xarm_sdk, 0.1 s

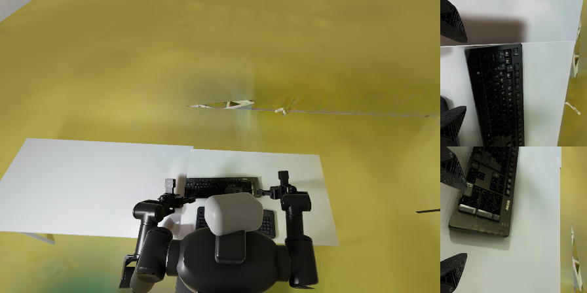R 468 -226 88, 50 41 -76, 33 -90 -27, 92. L 400 218 85, 56 -34 -76, -17 -94 29, 92. Camera -111 40 1378, 56 0 -83, 4 -100 3
right.set_servo_cartesian([468.3, -226.4, 88.3, -160.4, -35.8, 8.4])
right.set_gripper_position(850)
left.set_servo_cartesian([400.2, 217.8, 85.3, 158.8, -35.6, 2.7])
left.set_gripper_position(850)

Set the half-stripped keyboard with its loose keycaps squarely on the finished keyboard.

right.set_servo_cartesian([469.3, -217.0, 83.1, -159.0, -34.0, 8.5])
left.set_servo_cartesian([416.9, 219.6, 80.5, 157.8, -34.1, 2.7])
